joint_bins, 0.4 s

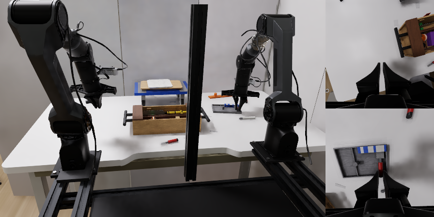R joints -4 113 -64 -4 37 14, 368 -336 27, 11 -3 -99, -25 -97 0, 10. L joints -6 67 -31 -6 38 13, 227 271 131, 33 -9 -94, -25 -97 0, 7. Camera -617 126 475, 91 -10 -40, -11 -99 0

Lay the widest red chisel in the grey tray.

128 131 123 128 128 129 17 128 128 128 128 128 128 15
